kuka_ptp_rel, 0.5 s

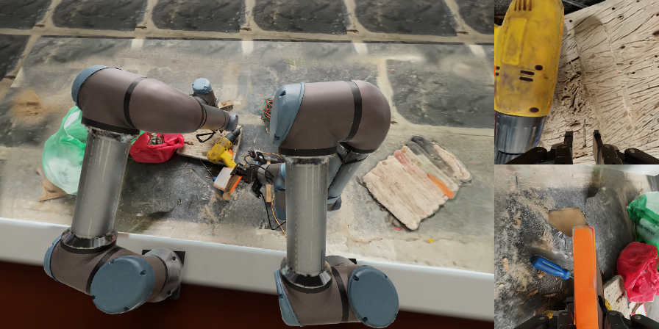R joints 96 -34 139 -215 -48 40, 382 67 186, 20 69 -70, 36 61 70, 27. L joints 73 -29 86 -146 -97 11, 673 178 80, -6 -11 -99, 46 88 -13, 24. Camera 91 -6 1067, 36 2 -93, 4 -100 -1

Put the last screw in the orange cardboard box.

R: GRIP(0.0)
L: PTP_REL {A1 0.00, A2 -0.16, A3 0.18, A4 -0.03, A5 0.01, A6 0.01}
L: GRIP(24.4)
